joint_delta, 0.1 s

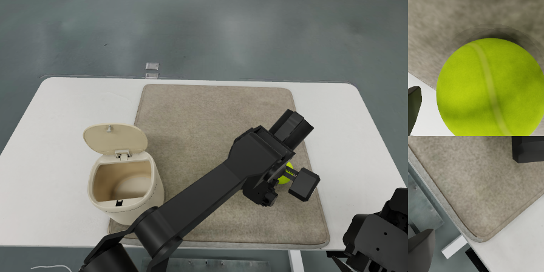R joints 21 59 84 -88 0 -40, 177 -184 181, 43 16 -89, 80 -51 30, 70. L joints -44 115 103 -45 6 168, 355 -123 58, 31 -45 -84, 59 78 -20, 85. Camera 98 58 576, 55 2 -83, 7 -100 2

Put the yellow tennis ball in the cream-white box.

R500500500500500500499 L499509501507498499466
